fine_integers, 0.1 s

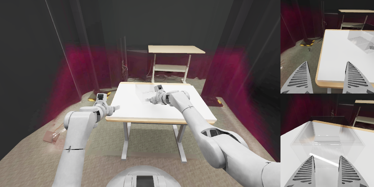R 655 -61 38, 76 31 -58, 37 -93 0, 80. L 496 236 82, 84 0 -55, 1 -100 0, 119. Base. Camera -116 26 597, 84 0 -55, 0 -100 0
65467,-6076,3809,-25949,-4962,-13436,8024,49619,23649,8244,-27633,-87,-14906,11920,0,0,0

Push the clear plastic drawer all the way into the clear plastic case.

65372,-6067,4624,-25884,-5001,-13624,7937,49618,23649,8242,-27625,-68,-14898,11920,-28,-2,1
